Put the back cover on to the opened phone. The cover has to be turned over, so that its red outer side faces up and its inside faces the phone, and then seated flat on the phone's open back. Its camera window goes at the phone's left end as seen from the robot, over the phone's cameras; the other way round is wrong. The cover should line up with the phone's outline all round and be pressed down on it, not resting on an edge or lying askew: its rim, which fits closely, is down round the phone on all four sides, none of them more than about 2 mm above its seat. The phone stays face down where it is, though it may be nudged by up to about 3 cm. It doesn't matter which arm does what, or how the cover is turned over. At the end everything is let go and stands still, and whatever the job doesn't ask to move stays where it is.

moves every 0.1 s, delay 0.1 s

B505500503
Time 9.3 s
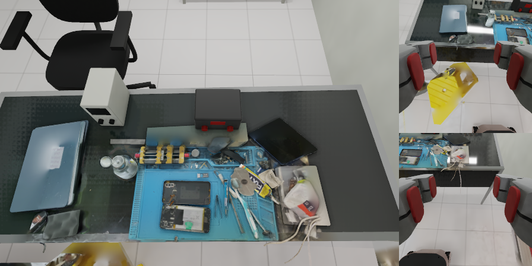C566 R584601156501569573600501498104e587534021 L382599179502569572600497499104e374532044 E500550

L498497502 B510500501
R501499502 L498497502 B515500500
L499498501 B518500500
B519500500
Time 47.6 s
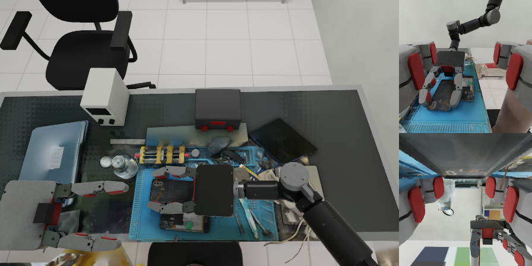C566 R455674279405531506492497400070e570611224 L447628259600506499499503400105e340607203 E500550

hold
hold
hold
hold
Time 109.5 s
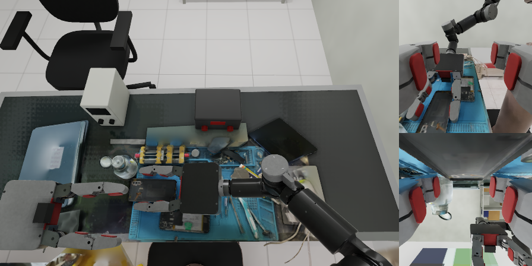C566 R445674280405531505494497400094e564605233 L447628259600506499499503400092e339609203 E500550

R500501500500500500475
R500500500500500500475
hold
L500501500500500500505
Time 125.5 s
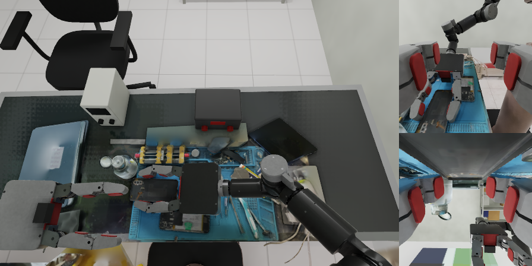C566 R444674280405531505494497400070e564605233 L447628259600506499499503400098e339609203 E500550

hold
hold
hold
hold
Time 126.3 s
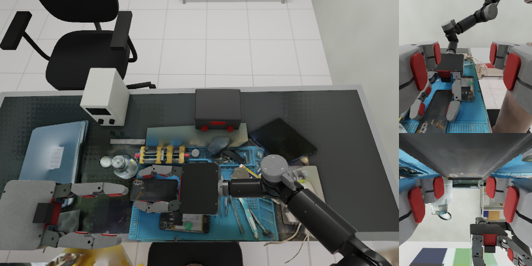C566 R444674280405531505494497400070e564605233 L447628259600506499499503400095e339609203 E500550

hold
R500497500
R500495500
R502494500
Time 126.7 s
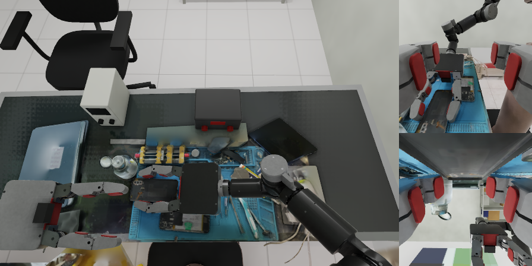C566 R444673280405531505494497400070e564604233 L447628259600506499499503400098e339609203 E500550

R502492500 Le505490503
R502492500 L500497500
R502495500
R501498499e503496499 L500503500
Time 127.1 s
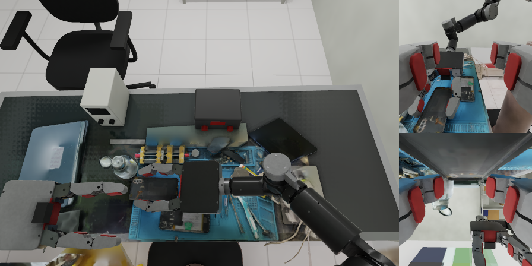C566 R445670281405531505494497400070e565603232 L446628259600506499499503400095e339608203 E500550

R501500498e499490503 L500502500500500500505
R500498500
hold
L500502500500500500505
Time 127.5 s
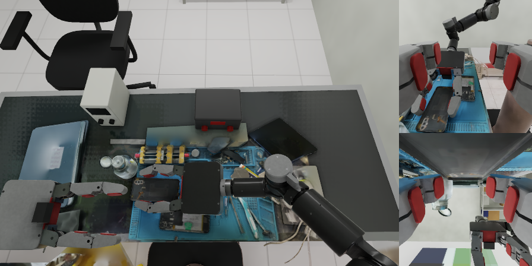C566 R446671280405532505494497400070e566603232 L446628259600506499499503400099e340606203 E500550

hold
hold
L500501500500500500507
hold
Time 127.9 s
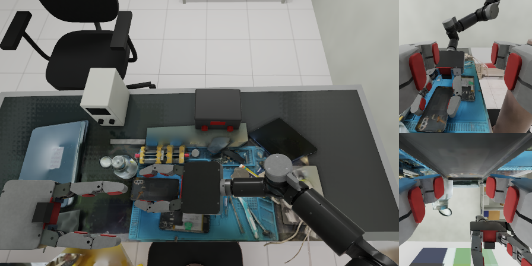C566 R446671280405532505494497400070e566603232 L446628259600506499499503400096e340606203 E500550

hold
L500500500500500500505
hold
hold
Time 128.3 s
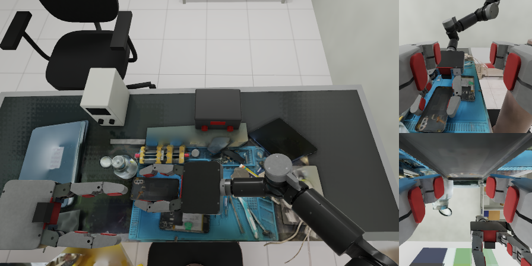C566 R446671280405532505493497400070e566603232 L446628259600506499499503400093e340607203 E500550

L500499500500500500505
hold
hold
L500500500500500500505
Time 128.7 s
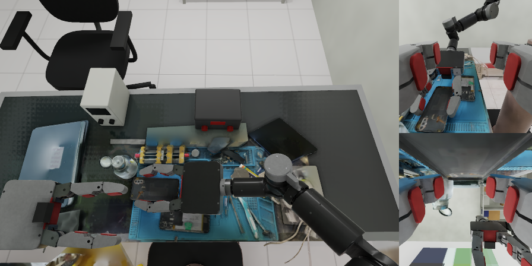C566 R446671280405532505493497400070e566603232 L446628259600506499499503400098e340607203 E500550

hold
hold
hold
hold
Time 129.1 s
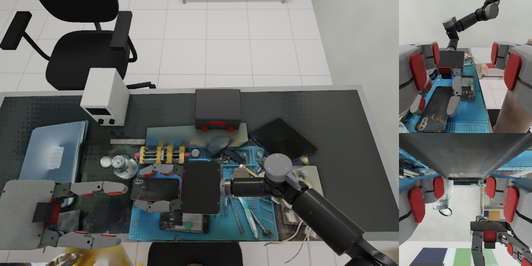C566 R446671280405532505493497400070e566603232 L446628259600506499499503400093e340607203 E500550

hold
hold
hold
hold
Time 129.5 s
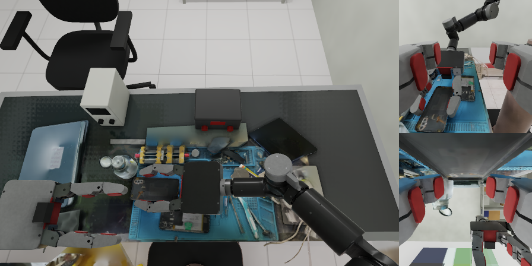C566 R446671280405532505493497400070e566603232 L446628259600506499499503400097e340607203 E500550

hold
hold
hold
hold
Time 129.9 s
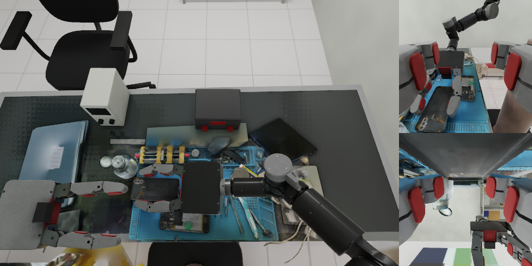C566 R446671280405532505493497400070e566603232 L446628259600506499499503400097e340607203 E500550

hold
L500499500500500500505
hold
hold
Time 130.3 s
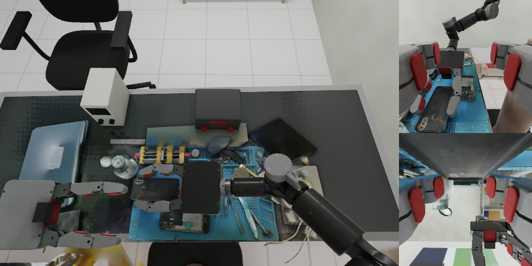C566 R446671280405532505493497400070e566603232 L446628259600506499499503400093e340607203 E500550

L500500500500500500505
hold
hold
L500499500500500500505
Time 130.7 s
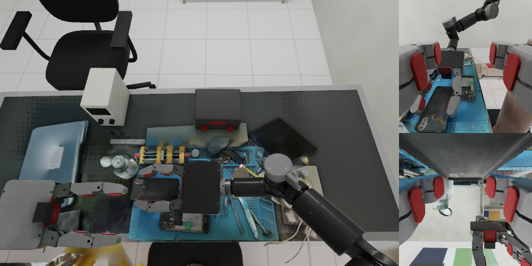C566 R446671280405532505493497400070e566603232 L446628259600506499499503400099e340607203 E500550

hold
hold
L500500500500500500506
hold
